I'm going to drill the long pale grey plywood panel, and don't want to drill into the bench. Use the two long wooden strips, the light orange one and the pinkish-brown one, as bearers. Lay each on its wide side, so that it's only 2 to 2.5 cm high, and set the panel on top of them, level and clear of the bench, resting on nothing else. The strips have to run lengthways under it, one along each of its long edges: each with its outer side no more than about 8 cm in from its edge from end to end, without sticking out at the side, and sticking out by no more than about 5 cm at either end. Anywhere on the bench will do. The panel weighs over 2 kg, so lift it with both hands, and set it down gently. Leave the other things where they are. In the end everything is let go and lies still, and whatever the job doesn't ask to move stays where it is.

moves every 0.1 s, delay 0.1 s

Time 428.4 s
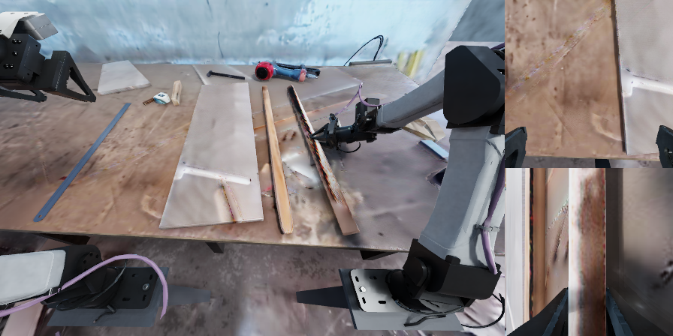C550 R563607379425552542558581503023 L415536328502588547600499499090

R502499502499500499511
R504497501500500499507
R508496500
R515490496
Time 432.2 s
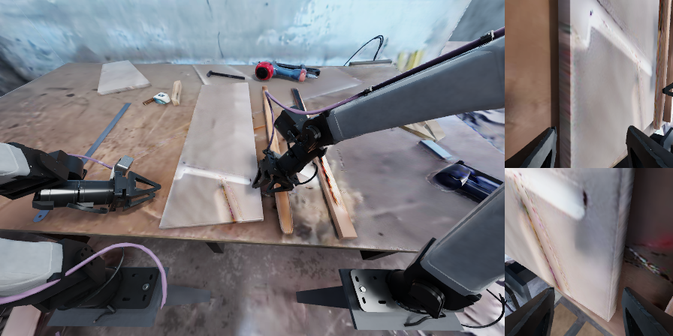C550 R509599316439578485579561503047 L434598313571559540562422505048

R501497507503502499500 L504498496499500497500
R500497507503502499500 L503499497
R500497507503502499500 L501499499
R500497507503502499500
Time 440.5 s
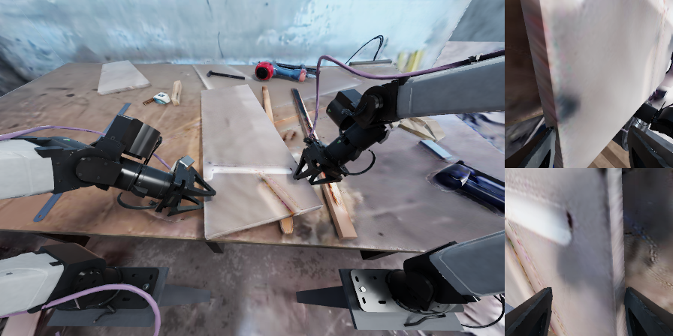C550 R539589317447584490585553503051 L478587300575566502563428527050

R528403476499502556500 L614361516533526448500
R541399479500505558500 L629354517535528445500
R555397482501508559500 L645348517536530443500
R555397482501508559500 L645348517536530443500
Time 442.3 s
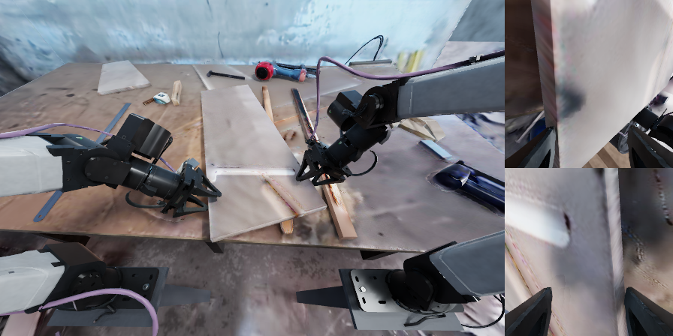C550 R540589316449585490585552503051 L479588300574568502563430532050

R497498499 L501498500
R496497499 L501499503
R498497498 L501499504
R499498498 L501499504
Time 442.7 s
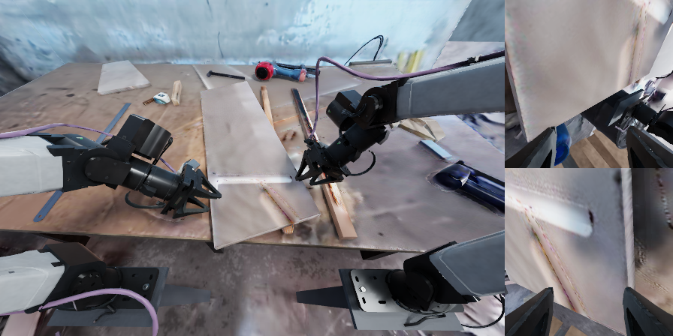C550 R539589317448585491585552504049 L479587299575566500563429533048

R499498498 L501499504
R499498498 L501498504503500500500
R500499500501501504500 L499502506504500499500
R500501502503503506500 L496505509505499498500
R503505507509506512495 L490515514508499497495
R505505515515509517495 L486522518511500495495
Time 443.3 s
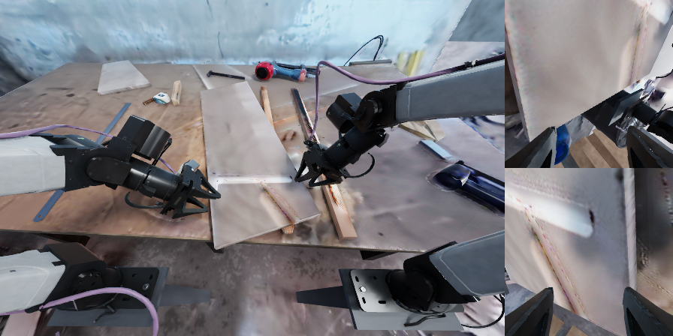C550 R539592316445583492583555503047 L478589299576566500562429533046

R505503522521512522494 L484527521515500493494
R502500529526513524495 L484526523518502492500
R498499528526511523500 L491521522519503492500
R496497528525509520500 L496517522520503492500
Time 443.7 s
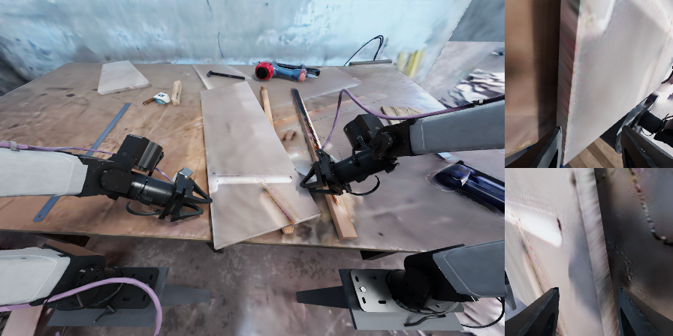C550 R543599317432572511573569500040 L471601302578562505557425532041

R493494526523507517500 L503513518519503493500
R493495522521506516500 L506512515517502494500
R492495517516505512500 L509507515515502496500
R493495515513504509500 L510503516514501497500
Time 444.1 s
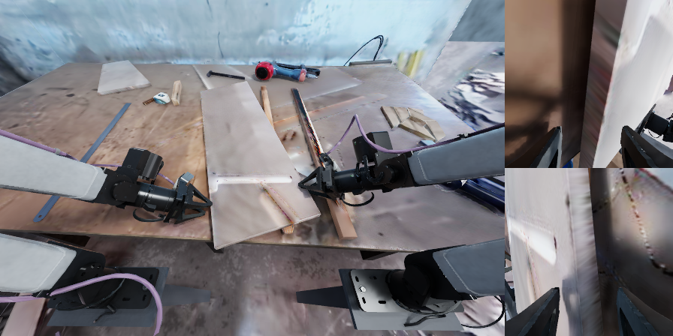C550 R542603319424559526563578506040 L471607304582557508554420525040

R491491514510502506500 L512498516512500497500
R489492510508501504500 L512497513509499498500
R487492505505500503500 L512496512506499499500
R487494502504500503500 L511496512505498499500
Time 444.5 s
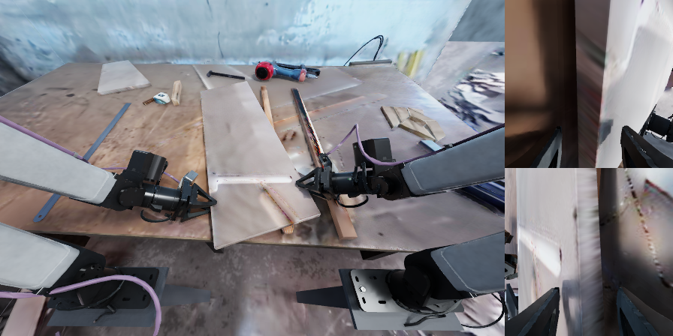C550 R539602320421554530559580511040 L474607306584554510552416518040

R489495502503501502495 L510496512505498500495
R491496503502501502495 L509495514506498500495
R491494502502499503494 L508493515507498499494
R489491501503497505494 L508492517508498498494
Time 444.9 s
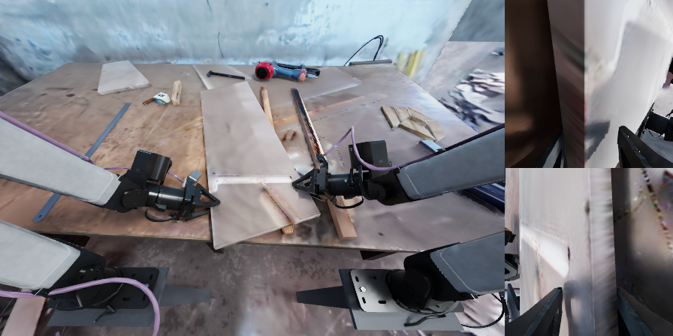C550 R537602320422555530560580510036 L476607305584553509551416518035

R488489500503496506494 L509489517509499497494
R487488499504495507495 L510486518511500496494
R486487498504494507495 L511483519512501495494
R485486497503493508507 L512481520513502494495
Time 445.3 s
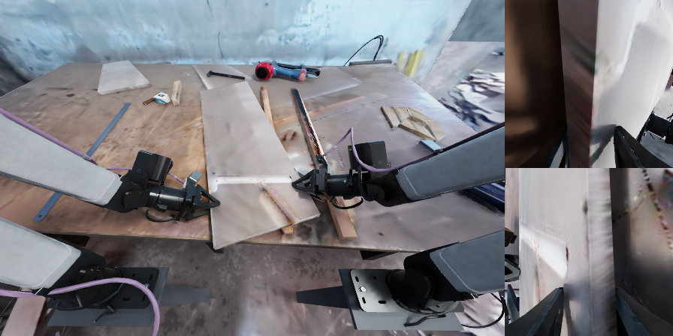C550 R537602320422554531559580510034 L476608305583554509552417519031

R484484497503492509500 L513479520514502493495
R482482496503491509500 L515477521515503492507
R480478497505490511500 L516472522516503490500
R479473498507489512500 L518468524518504489500
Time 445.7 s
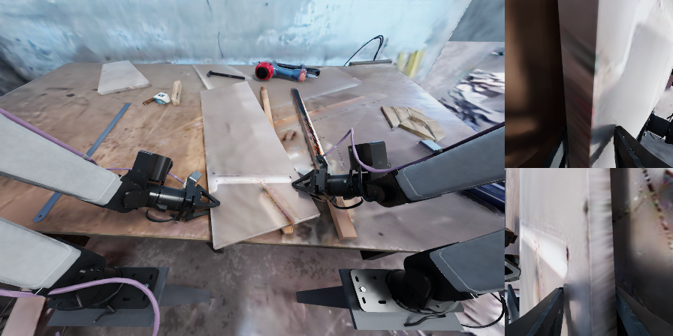C550 R537602320422554531559580511034 L476608305583554509552417519031

R477466500509488513500 L520462525520505487500
R475460502512487515500 L522455526522506485500
R474456502512487516500 L523449526521507485500
R474451503511486517500 L524444527521507485500
R474448502510486517500 L524438527519507486500
R475447502509486518500 L525435526518507486500
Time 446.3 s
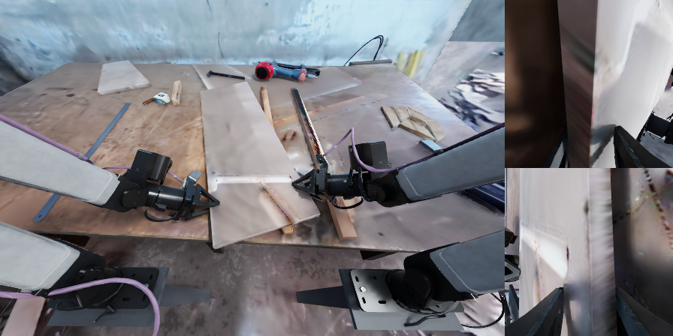C550 R537602320421553531558581510034 L476606305583555509553417520030

R475446502507486518500 L525434526517507486500
R476446501507486518500 L525434526517507487500
R476446501507486518500 L526436525517508487500
R476447500507486517500 L526438525517508487500
